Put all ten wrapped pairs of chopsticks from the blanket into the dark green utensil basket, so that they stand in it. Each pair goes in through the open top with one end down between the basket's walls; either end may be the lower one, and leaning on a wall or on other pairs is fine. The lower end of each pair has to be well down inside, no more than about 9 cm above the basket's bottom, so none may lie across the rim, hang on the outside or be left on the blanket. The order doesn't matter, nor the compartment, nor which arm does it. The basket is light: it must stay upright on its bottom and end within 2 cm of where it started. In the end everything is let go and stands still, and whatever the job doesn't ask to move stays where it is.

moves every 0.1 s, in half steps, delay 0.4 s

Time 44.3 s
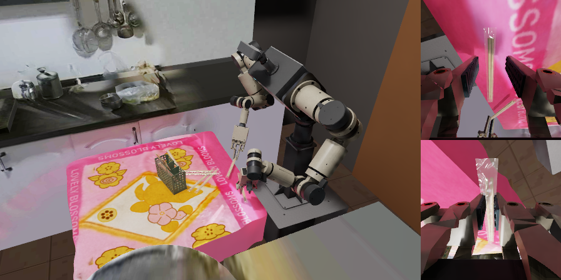C535 R533779602480589459596509472010e585729682 L540776529497595530400500492035e595733494

R418426473515454535500 L501510503500500500473
R422430475518454534500 L500504500500500500473
R421430472518454534500e372464472 L500502500500500500482
R416428473520454534500e368454479 L500498500
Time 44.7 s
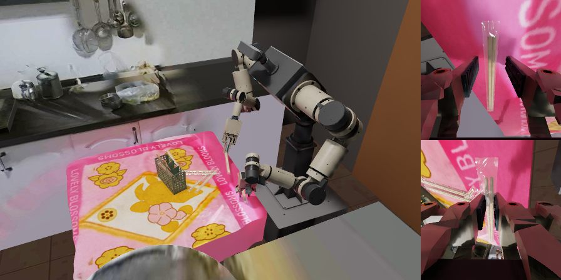C535 R518763596474587459594533510010e563731675 L540783531498595530400500492035e597735494

R407428476521454537500 L500496500
R412432473522452535500
R411432475525452536500
R409430474527454537500e410420490
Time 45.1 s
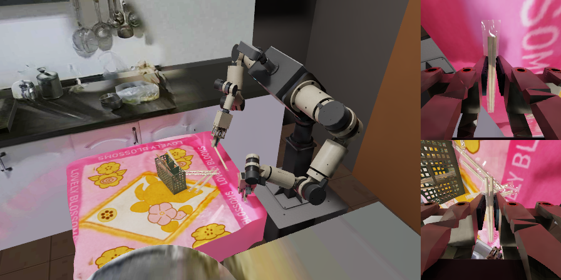C535 R501748590466585460572551548010e539724667 L541784532498595530400500492010e598735494

R407432474528454535500e415416495
R403432474527452537500
R403434474529454538500
R403436474530456536500
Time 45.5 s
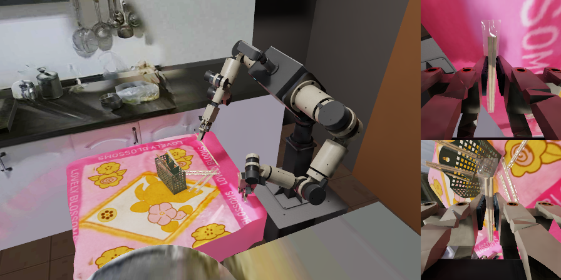C535 R484735585459583461537554576010e521713663 L541784532498595530400500492010e598735494

R403440474529456538500
R400444476529456538500
R409454476523464536500e475436506
R418466480518470532500
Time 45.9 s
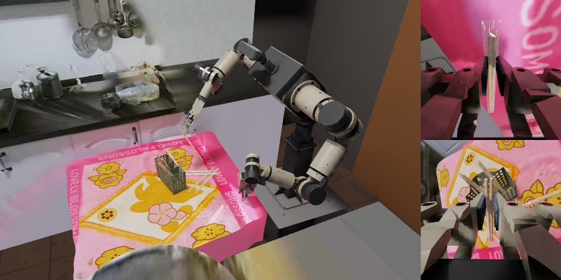C535 R460719578449578462485535592010e505693662 L540784532498595530400500492010e598735494

R442484490511480523500
R466496494502490513500
R484500497500494506500
hold
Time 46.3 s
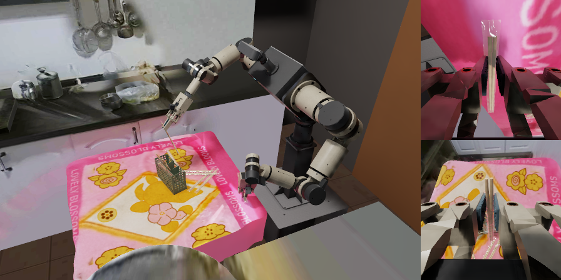C535 R442709572441571460453511588010e499679662 L540784532498595530400500492010e598735494

hold
hold
hold
R498514499 L507500505500498500500
